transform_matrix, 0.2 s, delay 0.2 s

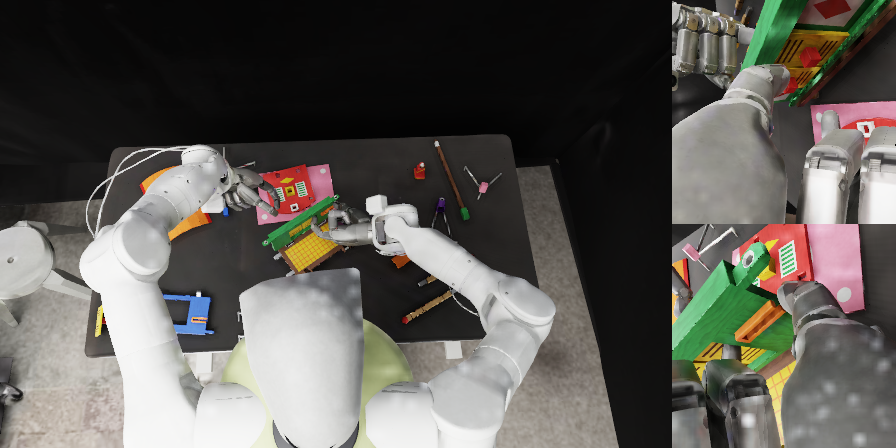R 483 -21 113, 78 57 -27, 58 -81 -2, 48, tips -45 -64 203, -43 -122 201, -20 -74 103, 1 -77 96, 20 -84 87. L 482 109 132, -61 -58 -54, 64 4 -76, 41, tips -47 69 201, -46 119 201, -20 74 102, 0 76 96, 18 82 86. Camera 58 -20 1217, 33 -2 -94, -3 -100 1
right matrix: 0.225 0.583 0.781 0.483 0.142 -0.813 0.565 -0.021 0.964 -0.016 -0.266 0.113; gripper: 0.048; thumb: -0.045 -0.064 0.203; index: -0.043 -0.122 0.201; middle: -0.020 -0.074 0.103; ring: 0.001 -0.077 0.096; little: 0.020 -0.084 0.087
left matrix: -0.463 0.645 -0.609 0.482 0.814 0.038 -0.579 0.109 -0.350 -0.764 -0.543 0.132; gripper: 0.041; thumb: -0.047 0.069 0.201; index: -0.046 0.119 0.201; middle: -0.020 0.074 0.102; ring: 0.000 0.076 0.096; little: 0.018 0.082 0.086

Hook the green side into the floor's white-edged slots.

right matrix: 0.225 0.585 0.779 0.481 0.148 -0.811 0.566 -0.021 0.963 -0.012 -0.269 0.113; gripper: 0.001
left matrix: -0.462 0.645 -0.609 0.482 0.815 0.038 -0.578 0.109 -0.349 -0.763 -0.544 0.131; gripper: 0.040; index: -0.046 0.120 0.202
